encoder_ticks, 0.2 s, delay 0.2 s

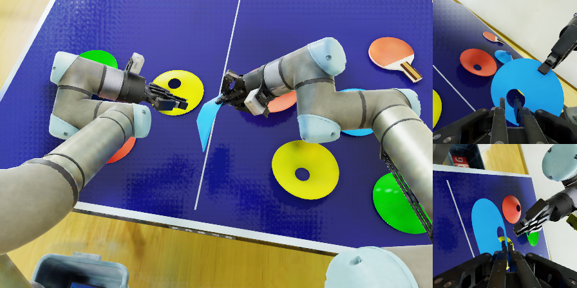R joints 93 -85 110 -132 -47 37, 524 38 260, 16 69 -70, 38 61 69, 3. L joints 83 -73 112 -145 -147 -143, 549 145 210, 4 -85 -53, -80 -34 49, 18. Camera -3 24 1023, 47 3 -88, 1 -100 -3
3103,1084,3302,552,1508,2465,3,2990,1221,3319,396,380,423,18

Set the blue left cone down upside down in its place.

3103,1084,3302,553,1508,2464,0,2969,1223,3341,322,408,366,18
